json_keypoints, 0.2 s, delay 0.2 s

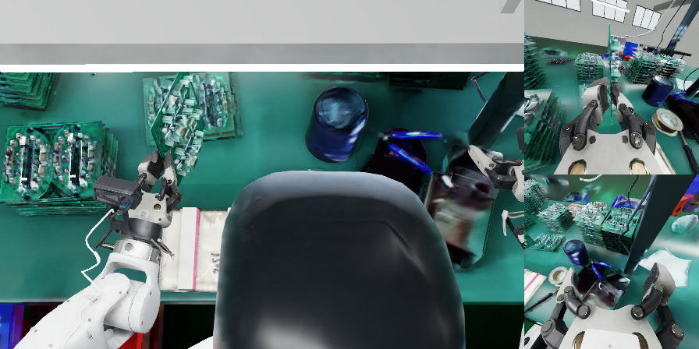R 452 -349 279, 92 25 -29, 27 -96 2, 120. L 451 196 191, 97 -23 12, -25 -95 18, 4. Camera 8 33 1194, 38 0 -92, 0 -100 0
{"right": {"points": [341.1, -379.6, 313.4, 432.8, -281.7, 277.3, 470.9, -416.6, 280.5]}, "left": {"points": [334.9, 223.8, 176.5, 447.9, 185.0, 192.9, 453.7, 207.5, 188.7]}}

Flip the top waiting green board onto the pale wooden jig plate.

{"left": {"points": [312.0, 230.2, 179.4, 421.7, 181.3, 188.4, 428.0, 200.1, 191.0]}}
